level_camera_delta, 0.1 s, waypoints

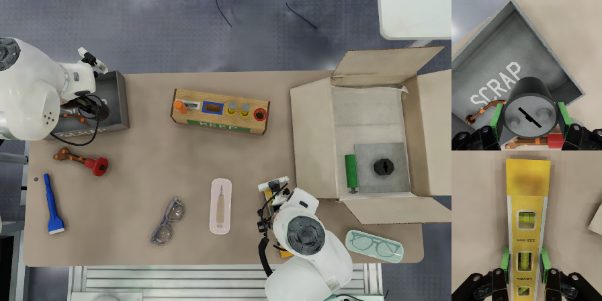R 143 891 -100, 1 100 0, 97 -1 26, 40. L -390 809 216, 0 100 0, 87 0 -50, 71. Camera 904, -1 99 11, 100 1 0

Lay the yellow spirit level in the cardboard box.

R500500500500500500460 L501522499500500500460
